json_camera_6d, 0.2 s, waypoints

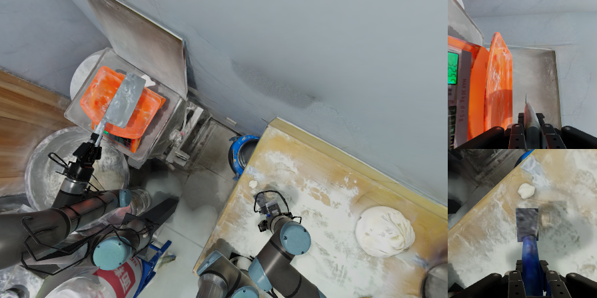R 194 284 823, 3 17 98, 94 -35 3, 25. L -483 -45 765, 35 -93 12, 6 -10 -99, 18. Camera 1023, 1 -8 -100
{"right": {"position": [0.194, 0.284, 0.823], "rotation": [-0.353, -0.920, 0.170, 0.935, -0.353, 0.034], "gripper": 0.025}, "left": {"position": [-0.483, -0.045, 0.765], "rotation": [-0.936, -0.352, -0.023, 0.063, -0.102, -0.993], "gripper": 0.018}}

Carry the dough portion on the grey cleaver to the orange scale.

{"right": {"position": [0.194, 0.284, 0.824], "rotation": [-0.352, -0.920, 0.171, 0.935, -0.352, 0.034], "gripper": 0.000}, "left": {"position": [-0.482, -0.045, 0.763], "rotation": [-0.937, -0.348, -0.022, 0.062, -0.104, -0.993], "gripper": 0.000}}
